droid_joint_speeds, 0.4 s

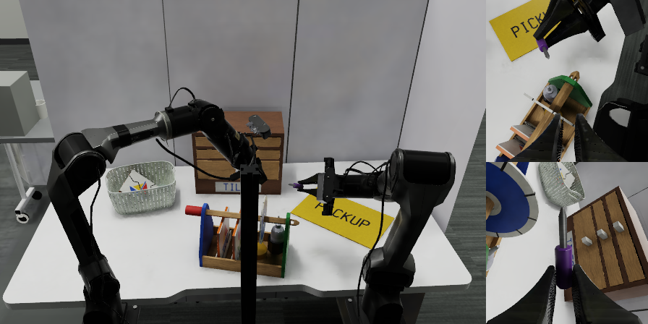R joints -9 75 -23 -87 -58 -10, 264 -162 206, 52 78 -35, 64 -9 76, 13. L joints -61 85 -80 -7 55 19, 184 -44 294, 17 -54 -82, -95 -31 1, 9. Camera -657 28 870, 84 -3 -54, -4 -100 0

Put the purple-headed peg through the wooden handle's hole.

[0.01, 0.01, -0.01, 0.00, -0.01, -2.06, 1.00, 0.00, 0.00, 0.00, 0.00, 0.00, 0.00, 0.91]
